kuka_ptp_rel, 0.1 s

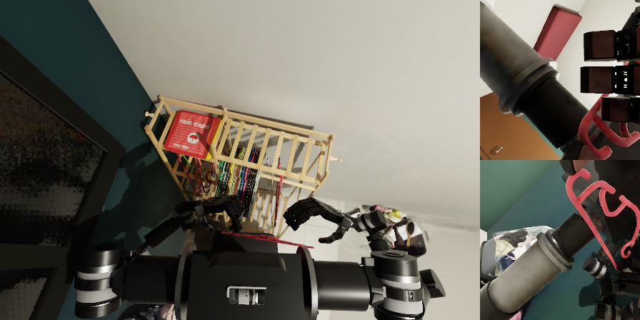R joints 103 -48 -113 -86 -7 -74 124, 161 -282 310, -68 36 64, 30 93 -20, 102, tips -34 86 166, 27 195 215, 23 222 191, 23 240 160. L joints 74 87 -39 -66 27 -66 -103, 171 84 293, -77 -18 61, -8 98 18, 28, tips -22 -99 156, -24 -147 162, -40 -142 118, -39 -160 92. Camera 74 8 1368, 37 2 -93, 3 -100 -1

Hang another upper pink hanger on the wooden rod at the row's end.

R: PTP_REL {A1 -0.49, A2 -0.06, A3 -0.04, A4 -0.39, A5 -0.06, A6 0.11, A7 -0.43}
R: GRIP(83.3)
R: SET_thumb({thumb_x 2.7, thumb_y 1.7, thumb_z -1.3})
R: SET_index({index_x -26.5, index_y -17.6, index_z -14.7})
R: SET_middle({middle_x -27.1, middle_y -18.9, middle_z -14.3})
R: SET_ring({ring_x -25.8, ring_y -18.9, ring_z -12.9})
L: GRIP(26.7)
